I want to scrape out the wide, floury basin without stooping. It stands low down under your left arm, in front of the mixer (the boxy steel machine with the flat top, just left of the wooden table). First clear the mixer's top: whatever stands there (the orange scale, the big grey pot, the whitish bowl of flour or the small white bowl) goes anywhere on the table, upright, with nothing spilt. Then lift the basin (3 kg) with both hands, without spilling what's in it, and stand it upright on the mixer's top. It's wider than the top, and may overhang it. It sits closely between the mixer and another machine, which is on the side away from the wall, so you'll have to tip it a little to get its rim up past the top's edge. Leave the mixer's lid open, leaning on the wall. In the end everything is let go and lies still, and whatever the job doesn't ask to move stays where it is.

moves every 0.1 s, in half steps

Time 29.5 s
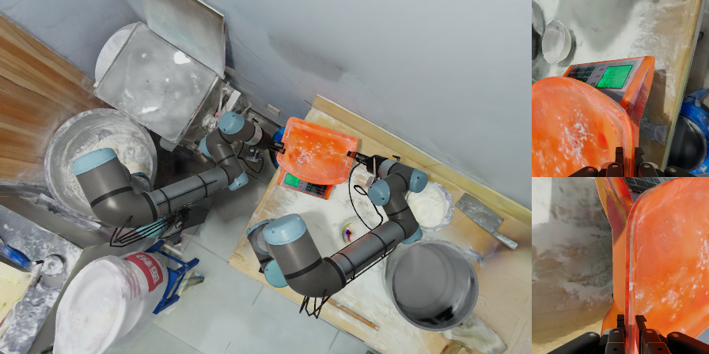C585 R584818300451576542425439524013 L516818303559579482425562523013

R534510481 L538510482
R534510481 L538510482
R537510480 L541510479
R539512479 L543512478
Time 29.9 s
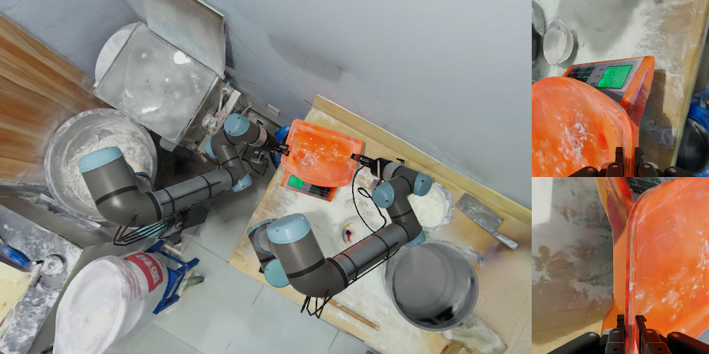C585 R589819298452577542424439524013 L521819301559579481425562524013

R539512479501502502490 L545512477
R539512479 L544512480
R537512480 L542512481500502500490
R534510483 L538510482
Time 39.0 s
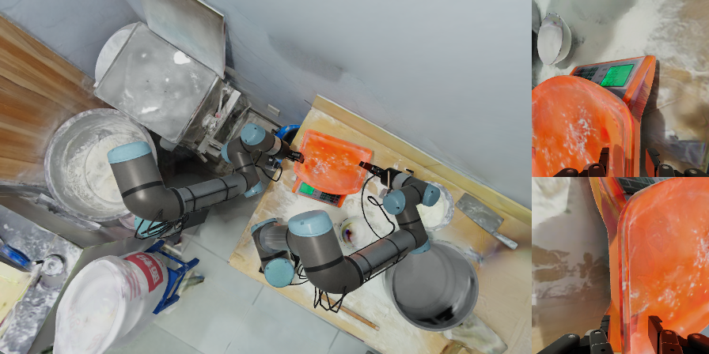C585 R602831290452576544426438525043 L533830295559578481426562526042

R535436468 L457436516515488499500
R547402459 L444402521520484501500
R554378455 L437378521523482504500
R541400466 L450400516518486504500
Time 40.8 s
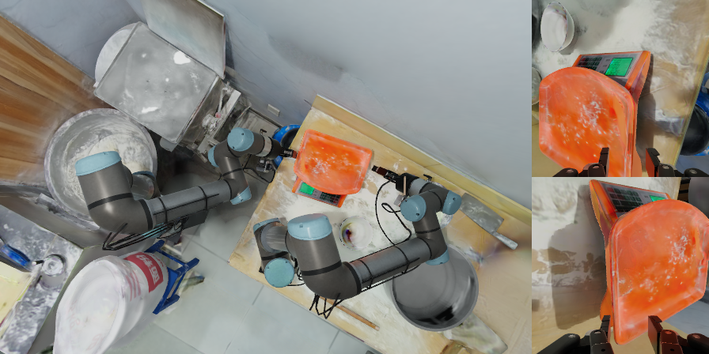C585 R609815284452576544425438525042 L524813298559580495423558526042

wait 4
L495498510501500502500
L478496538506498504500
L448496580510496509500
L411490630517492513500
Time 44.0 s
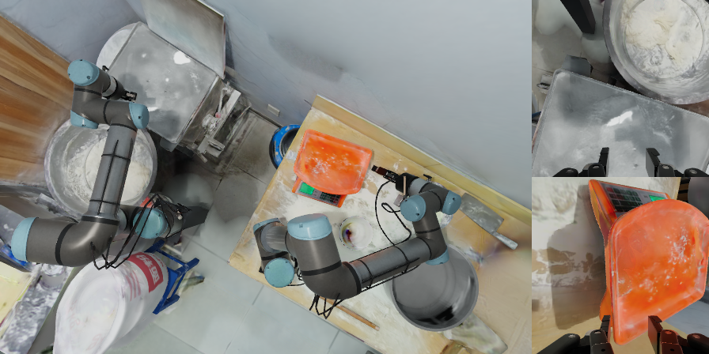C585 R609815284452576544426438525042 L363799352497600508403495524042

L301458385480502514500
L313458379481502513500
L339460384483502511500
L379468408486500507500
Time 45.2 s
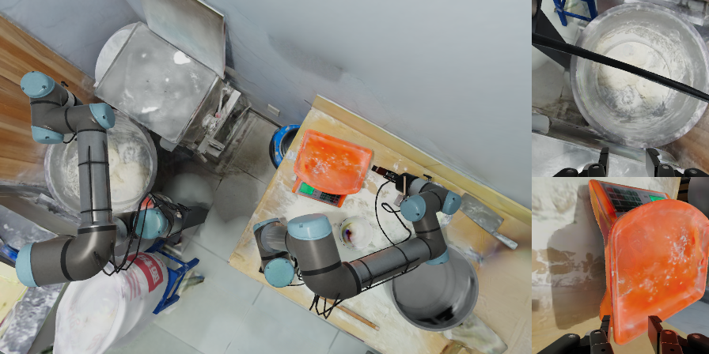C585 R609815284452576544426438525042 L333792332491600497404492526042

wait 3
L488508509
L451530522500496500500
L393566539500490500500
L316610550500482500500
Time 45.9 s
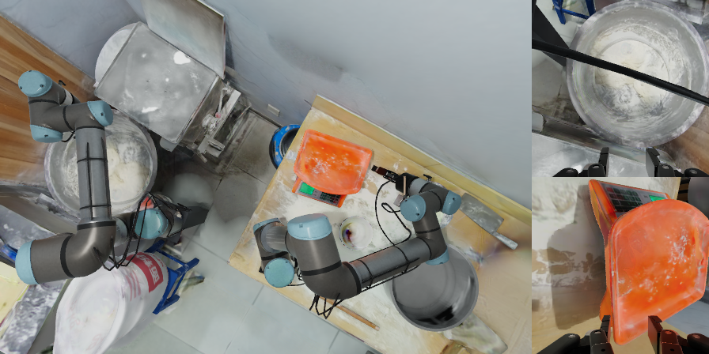C585 R609815284452576544426438525042 L328795335491600497403492524042

L239660544500476500500
L275640531500480500500
L331606515500486500500
L290638489500482500500
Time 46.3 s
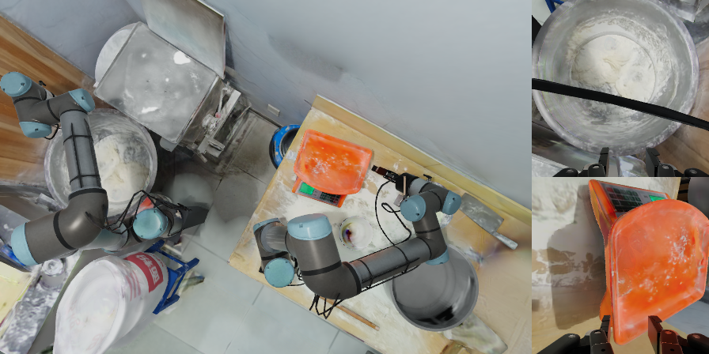C585 R609815284452576544426438525042 L302811339491600497402492516042

L231688451500478500500
L265666450500480500500
L319630453500484500500
L288664413500482500500
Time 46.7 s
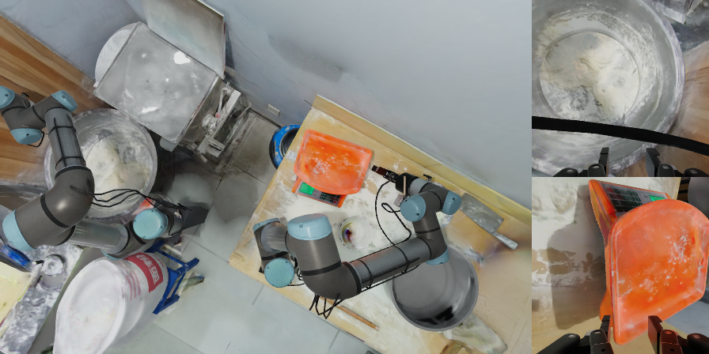C585 R609815284452576544426438525042 L277827336491600496401491509042

L340628428497486499500
L287682377497482499500
L335646396497486499500
L307686349500482500500
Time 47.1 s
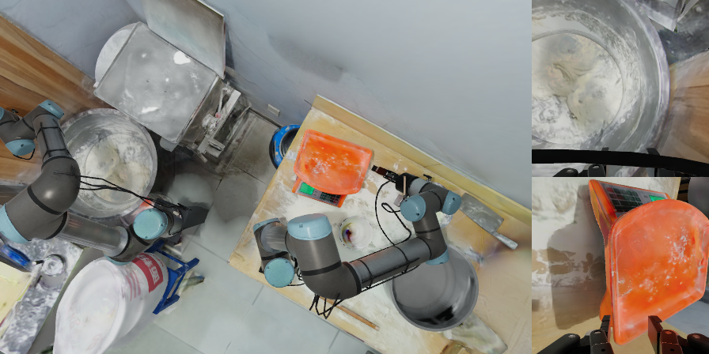C585 R609815284452576544426438525042 L253847324492600495400492502042

L356644378500486500500
L346666345500484500500
L390626380500488500500
L395632368500488500500
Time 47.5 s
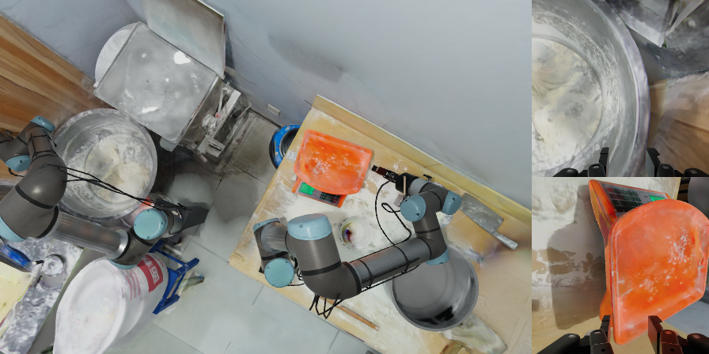C585 R609815284452576544426438525042 L235865308491599495400491495042

L416610386500490500500
L441582415500492500500
L462554443
L480532469
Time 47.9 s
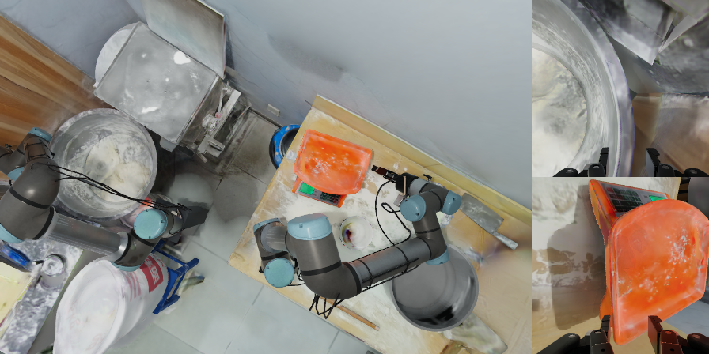C585 R609815284452576544426438525042 L227875298491599494401491492042

L491518482
L497510491
L498508494
L501506496
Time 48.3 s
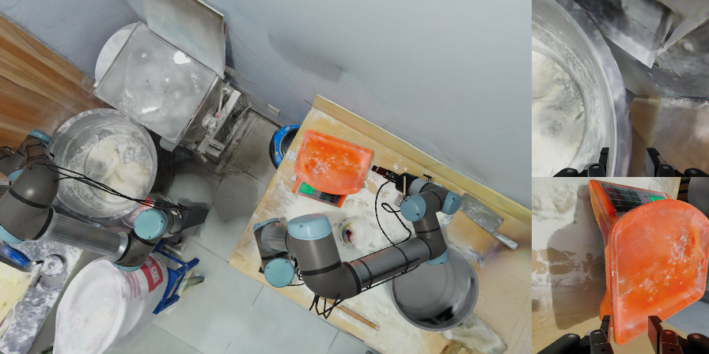C585 R609815284452576544426438525042 L226877296491599494401491491042

L501504497
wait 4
R497500503
R485498516496496501500
R464498536492494501500
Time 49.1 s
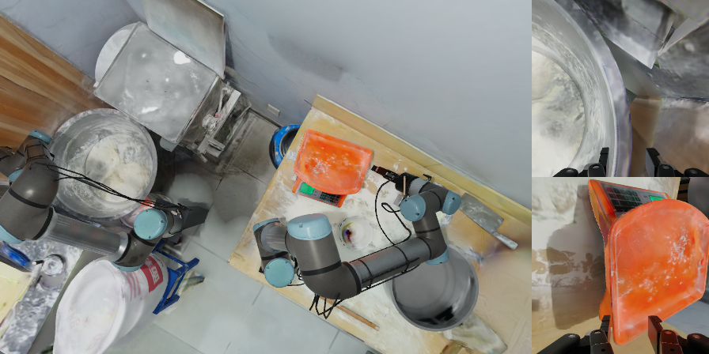C585 R609815284452576544426438525042 L226877296492599494401491491042

R437496561487490500500
R408494587481484501500
R378492608477480500500
R344488627471476498500
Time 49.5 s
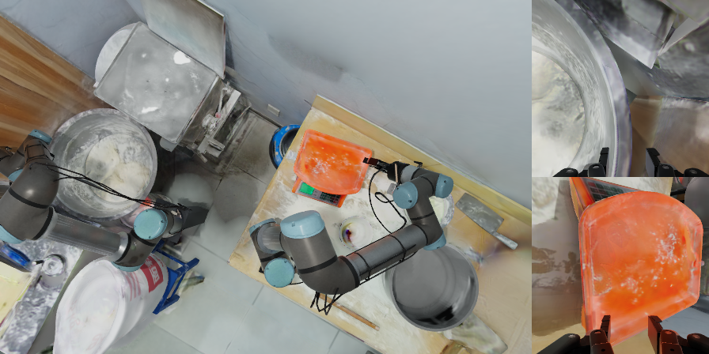C585 R600814292449578537425439525042 L226877296492599494401491491042

R312486639468474495500
R279484647465472491500
R322486614473478491500
R298484612472478489500
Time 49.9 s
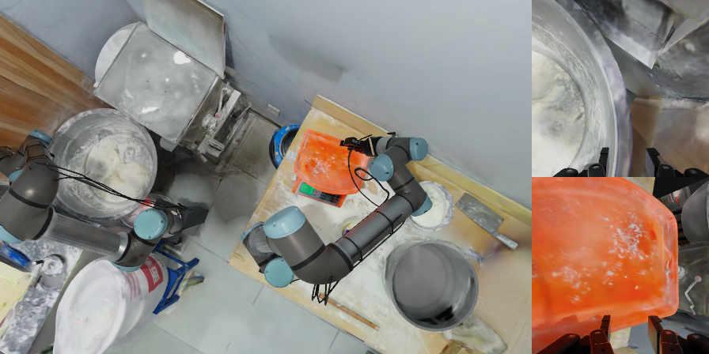C585 R575812310448583519420445524042 L226877296492599494401491491042

R271482609473476484500
R314484585478480487500
R275480584476478481500
R241476579477476477500
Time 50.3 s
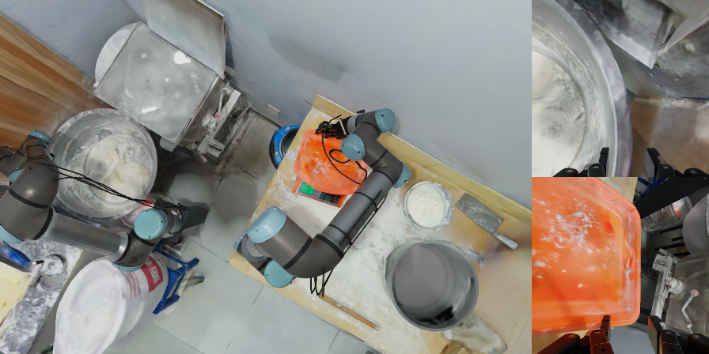C585 R550811321452587505415452522042 L226877296492599494401491491042

R288480560482480481500
R250476555483478476500
R217472541483478472500
R268476529487482477500
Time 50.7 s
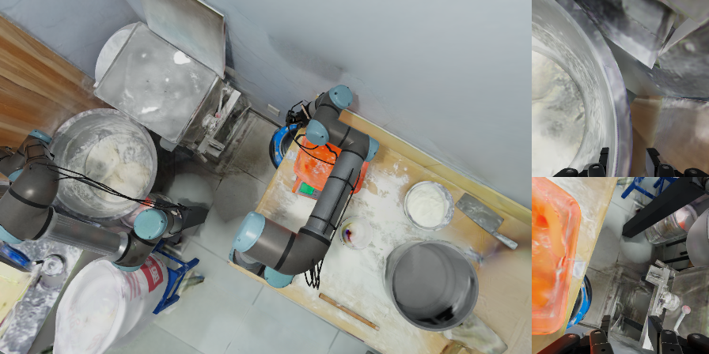C585 R525809328459591495410460519042 L226877296492599494401491491042

R233472514488480472500
R302478506492486479500
R263474493496484476500
R227468474499482473500
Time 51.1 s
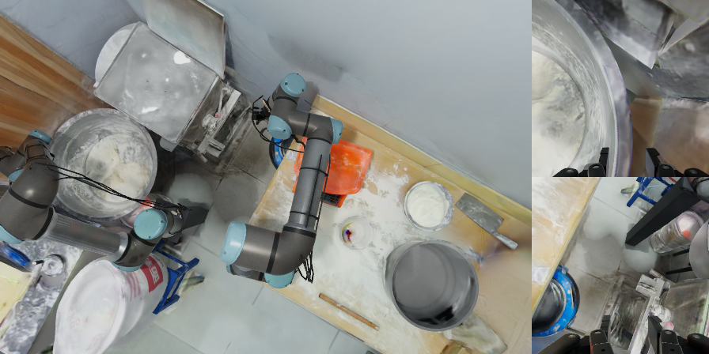C585 R492805329470595487405472513042 L226877296492599494401491491042

R273472474500486477500
R241466454502484476500
R224462430506484475500
R278468440505488479500
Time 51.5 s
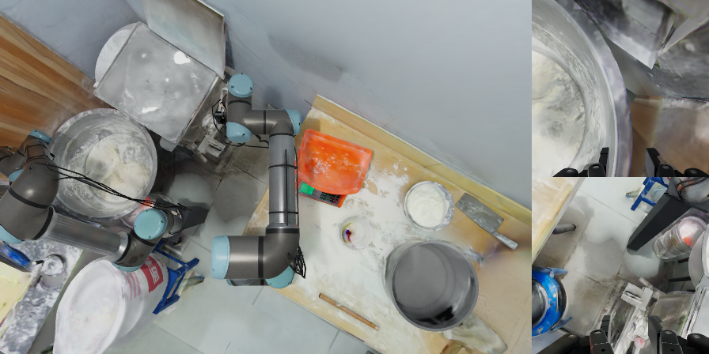C585 R461802324481597485402482506042 L226877296492599494401491491042

R259464417509486478500
R252462399511486479500
R305470414509488484500
R294466396512488485500
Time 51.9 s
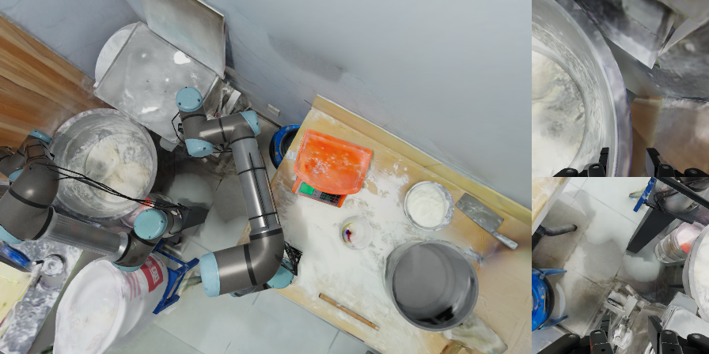C585 R433798314491599488400491500042 L226877296492599494401491491042

R295464381514488486500
R289462366516488486500
R337470391513492489500
R346470388514492491500
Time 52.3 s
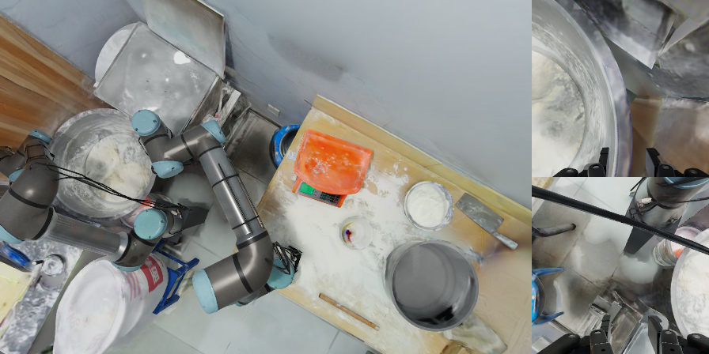C585 R410794300497600493400497495042 L226877296492599494401491491042

R363472392512492493500
R374472395513494495500
R393476405511494496500
R420480427510496498500
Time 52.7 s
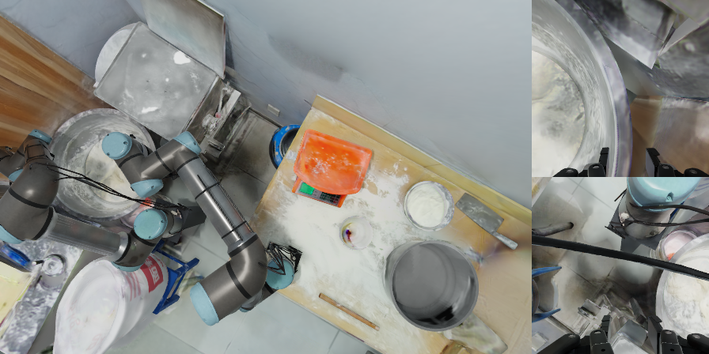C585 R395791287500600498400500492042 L226877296492599494401491491042

R448486451506496500500
R468490471
R482492485
R491494493
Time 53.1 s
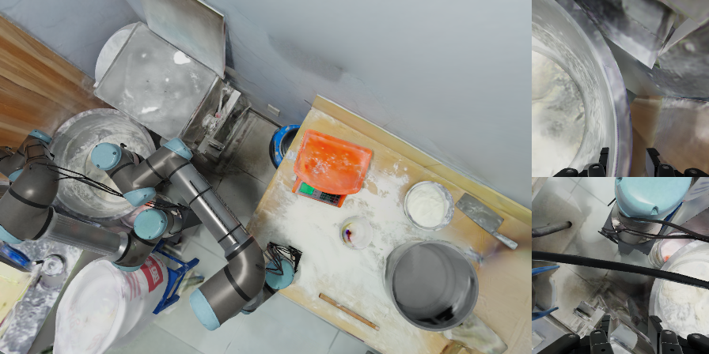C585 R390790283500600499400500491042 L226877296492599494401491491042

R495494498
R497494499
R498496501
R498496501
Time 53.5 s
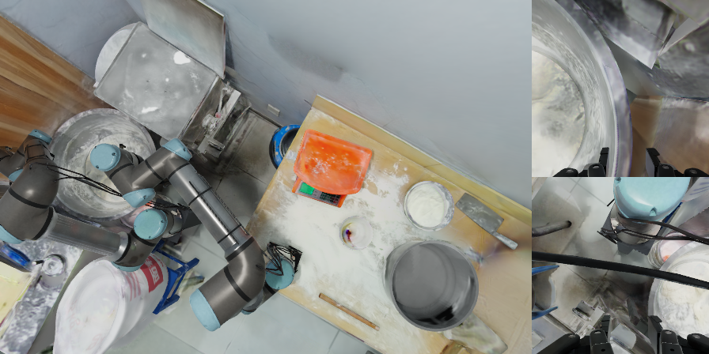C585 R390790282500600500400500491042 L226877296492599494401491491042

hold
R490516512
R464562536
R428632571
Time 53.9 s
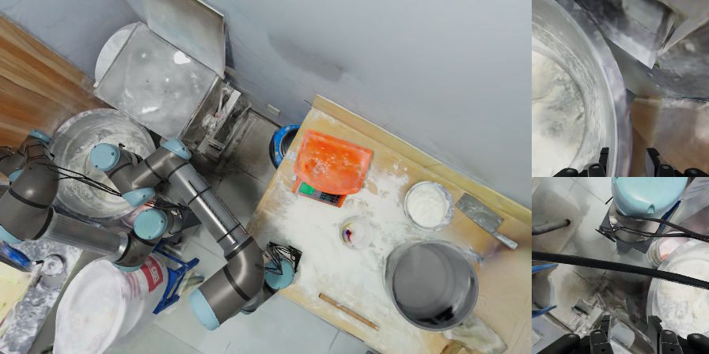C585 R388791284499600500400499491042 L226877296492599494401491491042

R393716603
R407692589
R389752600
R420696572
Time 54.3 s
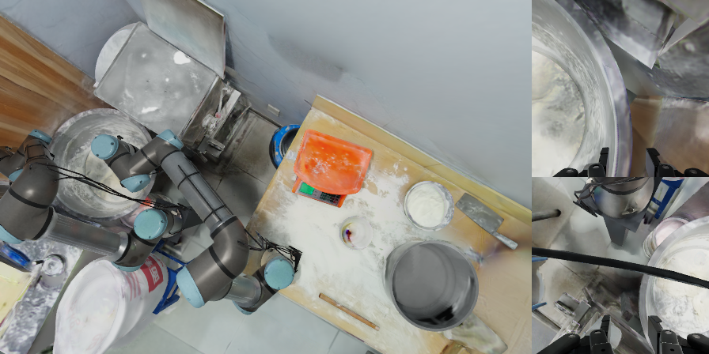C585 R376815295499600500400499491042 L226877296492599494401491491042

R408754576
R433700554
R427754556
R446696539
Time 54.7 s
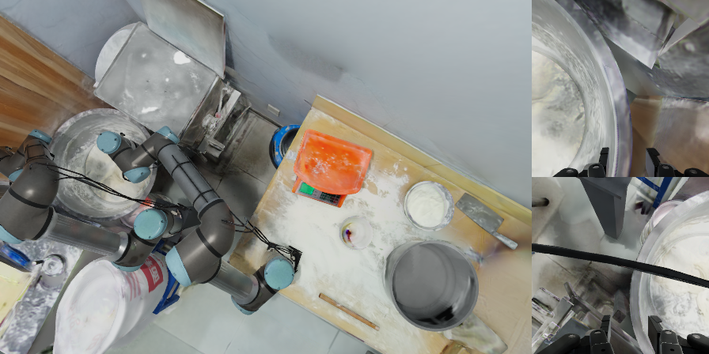C585 R367841303499600500400499491042 L226877296492599494401491491042

R445732535
R451736529
R461712521
R472658512
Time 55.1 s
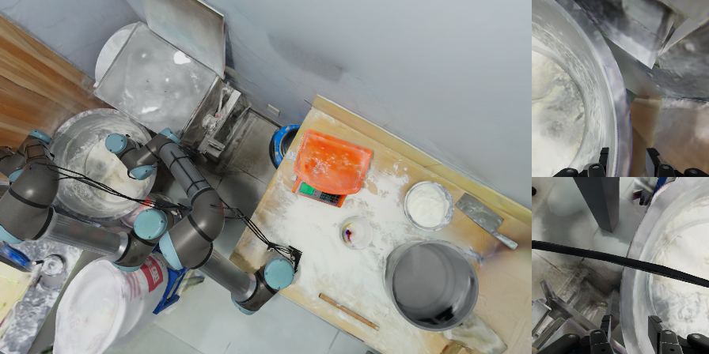C585 R360867307499600500400499491042 L226877296492599494401491491042

R485602505
R494558500
R497532499
R501518497
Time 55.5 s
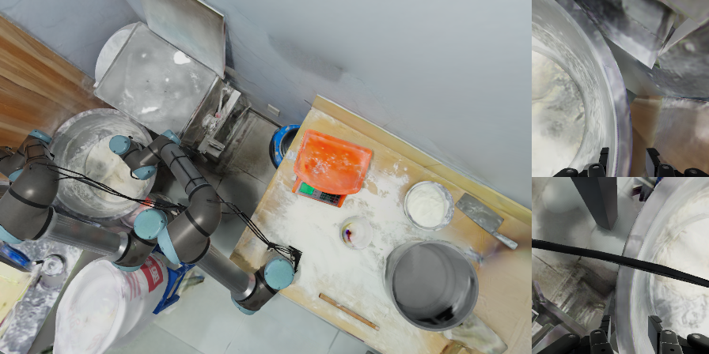C585 R359876308499600500400499491042 L226877296492599494401491491042

R502510499
R502504499
hold
hold
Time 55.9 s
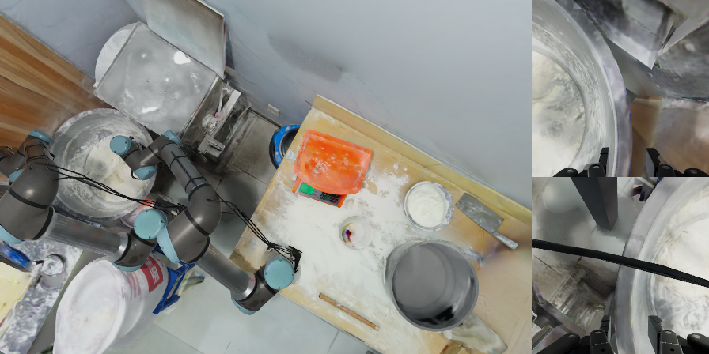C585 R359877308500600500400500491042 L226877296492599494401491491042

R502496499
R502496499
R502496499
R500496500
R500496500
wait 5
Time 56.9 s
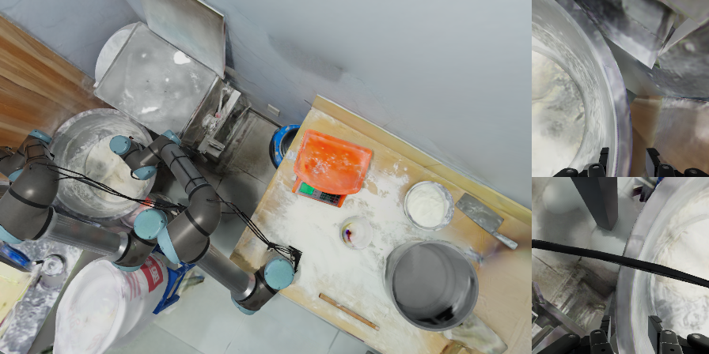C585 R359877308500600500400500491042 L226877296492599494401491491042

R503512501500500500515 L498512501500500500515
R503524501500500500515 L497524499500500500514
R504536501500500500515 L497534499500500500514
R506546498499500498515 L495542498500500500514
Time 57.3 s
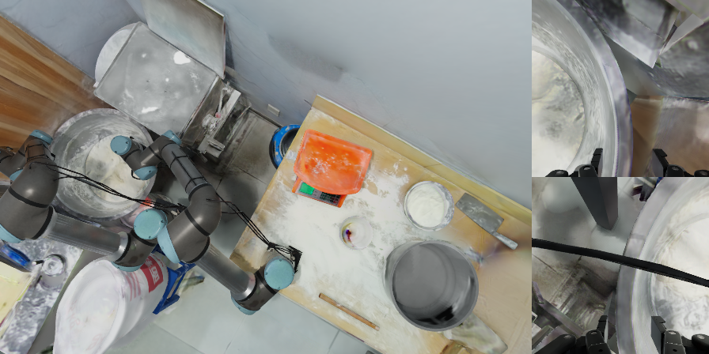C585 R359878308500600500400500491053 L226879296492599494401491491056

R506550498499500498509 L497544497
R506548498 L497544497
R506546498 L497540497
R504542499 L497538497
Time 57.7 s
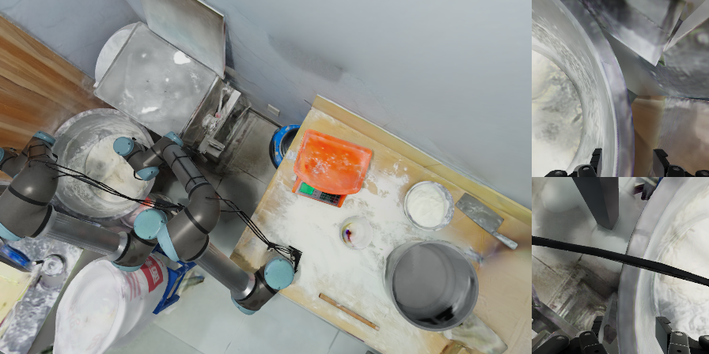C585 R360884308500600500400500491057 L225884295492599494401491491056

R504540499 L499534496
R502536499 L499532498
R502534499 L499530498
R502530499 L499526498
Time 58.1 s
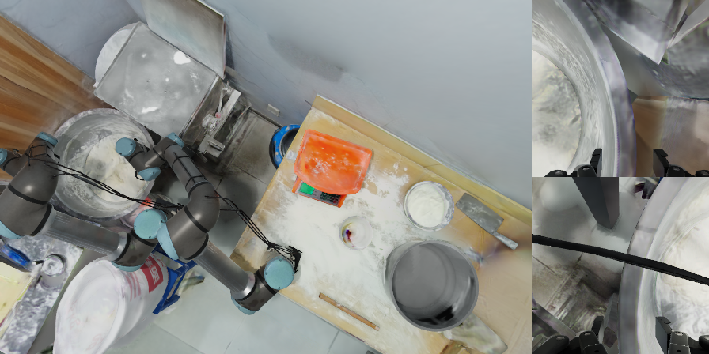C585 R360887308500600500400500491057 L225888295492599494401491491056

R502528499 L499524498
R502526499 L499522498
R502524499 L499520498
R502522499 L500518500
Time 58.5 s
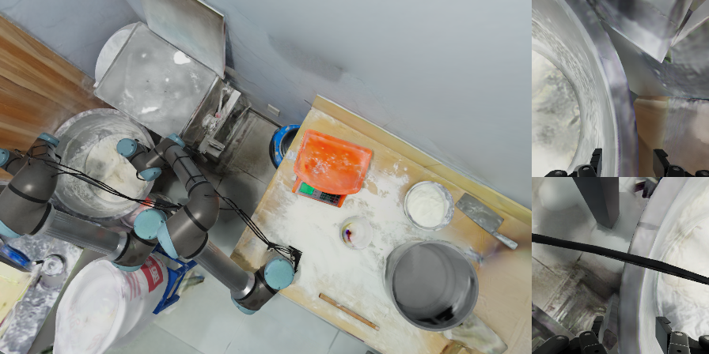C585 R360890308500600500400500491057 L225891295492599494401491491056

R502520499 L500516500
R502520499 L500514500
R502518499 L500512500
R502516499 L500512500
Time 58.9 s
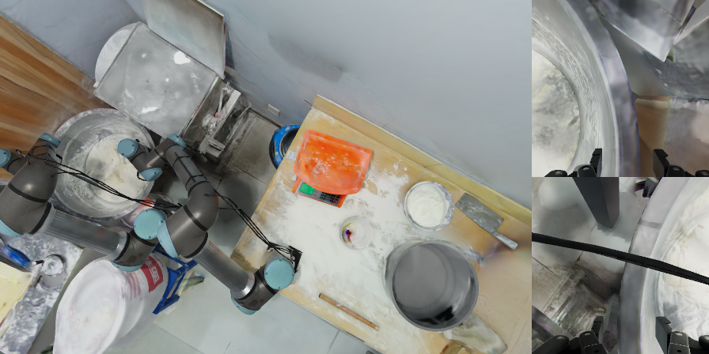C585 R360892308500600500400500491057 L225892295492599494401491491056

R502516499 L500510500
R500514500 L500510500
R500514500 L500510500
R500514500 L500510500
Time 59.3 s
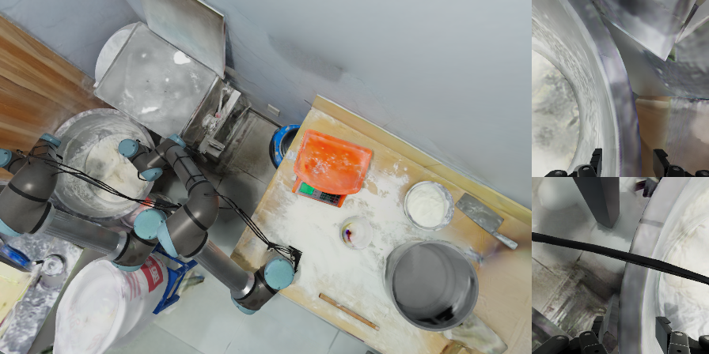C585 R360893307500600500400500491057 L225893295492599494401491491056

R500514500 L500510500
R500512500 L500510500
R500512500 L500510500
R500512500 L500510500
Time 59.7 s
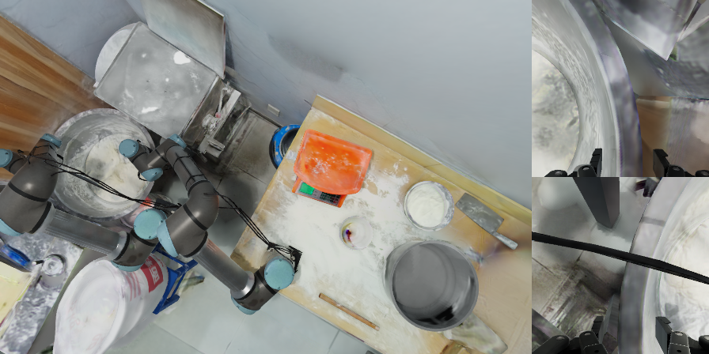C585 R360894307500600500400500491057 L225895295492599494401491491056

R500512500 L500510500
R500512500 L500508500
R500510500 L500506500
R500508500
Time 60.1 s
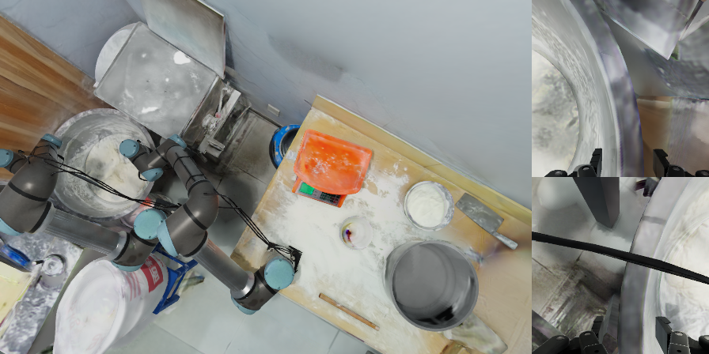C585 R360895307500600500400500491057 L225895295492599494401491491056

R500506500
R500506500
R500504500
hold
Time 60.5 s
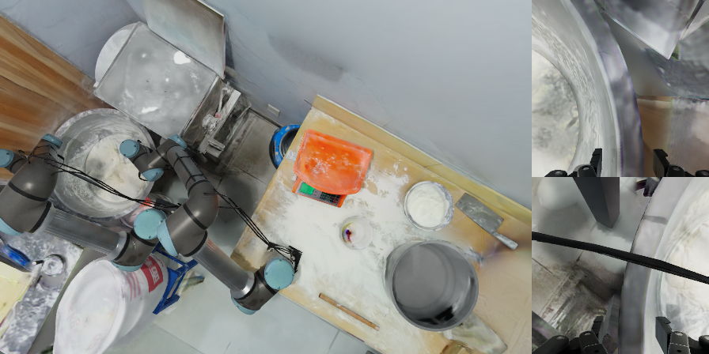C585 R360896307500600500400500491057 L225896295492599494401491491056

hold
hold
hold
hold
R500500500500500500460 L500500500500500500460
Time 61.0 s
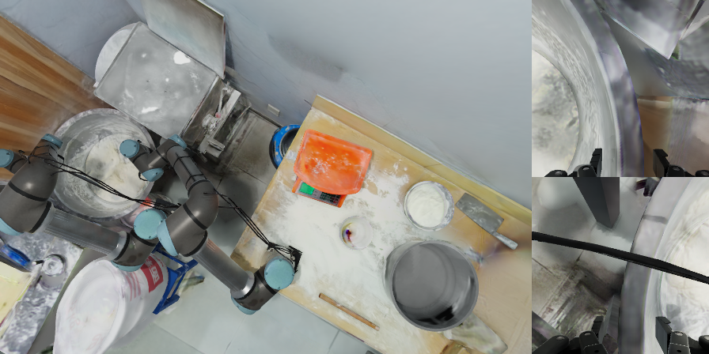C585 R360896307500600500400500491057 L225896295492599494401491491056

R500500500500500500460 L500500500500500500460
R500500500500500500460 L500500500500500500460
hold
R500500500500500500460 L500500500500500500460
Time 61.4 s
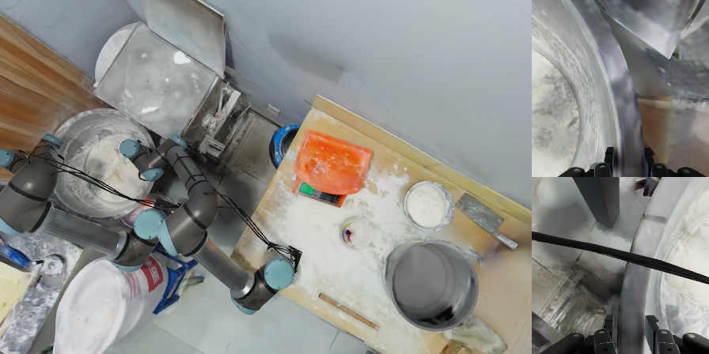C585 R360896307500600500400500491034 L226896295492600494401491491032

R500500500500500500464 L497498499500500500468
R504500501500500500470 L497498499500500500468
R504500501500500500470 L497498499500500500468
R504500501500500500470
R504500501
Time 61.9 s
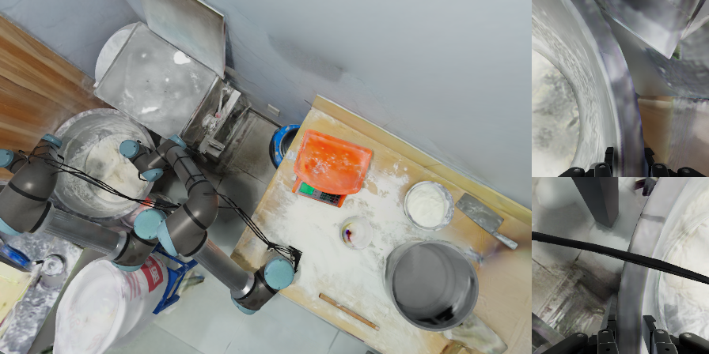C585 R360896307500600500400500490031 L226896295492600494401492491032

R504500501
R504500501
R504500501
R504500501
R504500501
R504500501
R504500501
R504500501
R504500501
R504500501
R504500501
R504490501501502497490 L498496501
R503482501 L498492501501500497490
R503472503504502494490 L498490501503500497490
R503462503506500494490 L499490503505500496490
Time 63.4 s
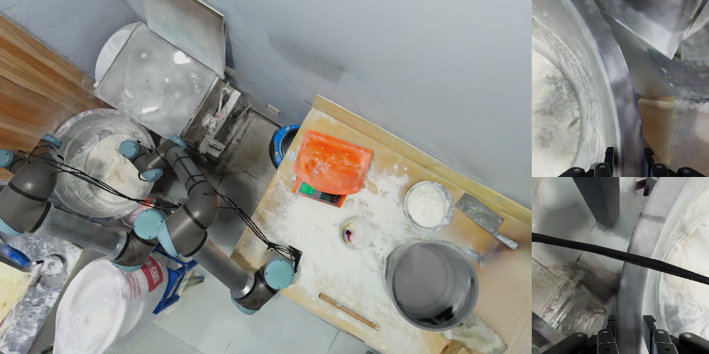C585 R360895307501600500400501491031 L226896295494600494401493491032

R499452504508500493490 L495490504509500495490
R500444506510500492490 L495490504508500493490
R498446505510500492490 L493490505508500493490
R498444505510500492490 L493494505510500492490
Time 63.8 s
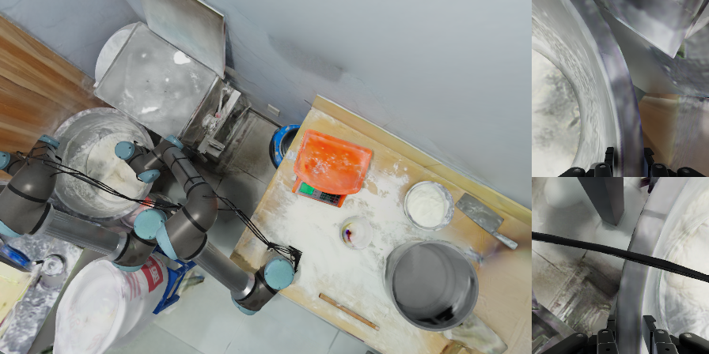C585 R360890307504600503401505491031 L226895295497600497400497491032

R497444503509500490490 L495498504510500492490
R497448503509500490490 L495500504510500492490
R497446503509500490490 L496502506510500492490
R497446503509500490490 L496502506510500492490
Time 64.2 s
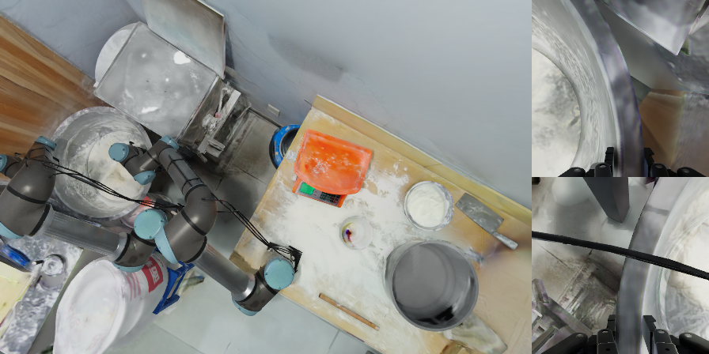C585 R360886307508599506401509491031 L226896295500600501400500491032

R497448503510500492490 L497502503508500493490
R496446501509500490490 L497504503507500491490
R496444501511500490490 L497504503507500491490
R496448501509500490490 L497504503507500491490
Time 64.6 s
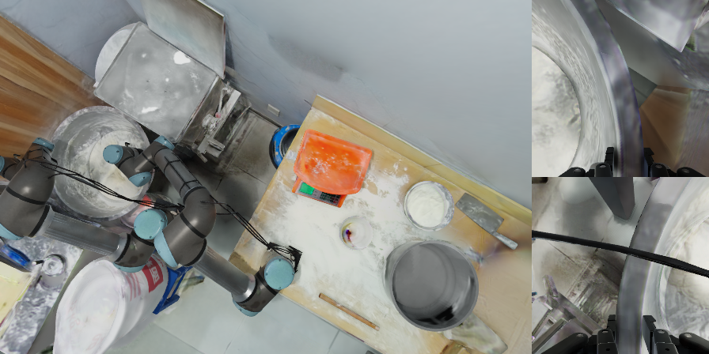C585 R360881307512599509401513491031 L227897296504600504400505492032

R494446502509500490490 L498504505507500491490
R494446500509502490490 L498504505509498490490
R494448500509502490490 L498504505507498491490
R494446500509502490490 L499504504507500491490
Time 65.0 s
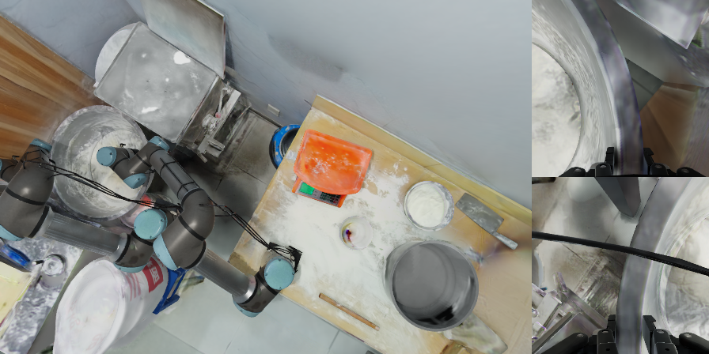C585 R360875307517598513402518492031 L227898296509599507401510491031

R494444500509500490490 L499506504507500491490
R494446500507500491490 L501504504507500491490
R493444498507500491490 L501506504507500491490
R493442498507500489490 L501504504507500489490
